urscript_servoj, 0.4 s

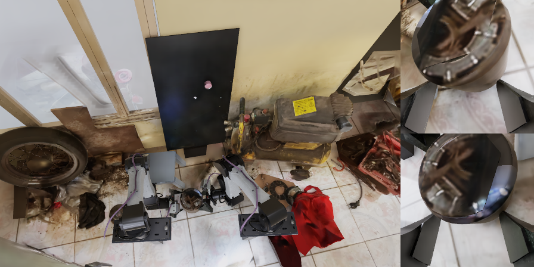R joints 25 206 81 75 -55 -23, 180 1 63, -1 90 -44, 93 -15 -32, 87. L joints 8 207 82 30 69 118, 187 110 55, 10 -93 -36, -93 3 -36, 87. Camera -112 34 1413, 46 -3 -89, -4 -100 1
servoj([0.4391, 3.5952, 1.4181, 1.3140, -0.9533, -0.3938]) # right
rq_move(0) # right
servoj([0.1382, 3.6077, 1.4303, 0.5240, 1.2040, 2.0523]) # left
rq_move(0) # left

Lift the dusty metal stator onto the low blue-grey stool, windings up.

servoj([0.4349, 3.6087, 1.4172, 1.3192, -0.9408, -0.3852]) # right
servoj([0.1445, 3.6018, 1.4209, 0.5253, 1.1857, 2.0467]) # left
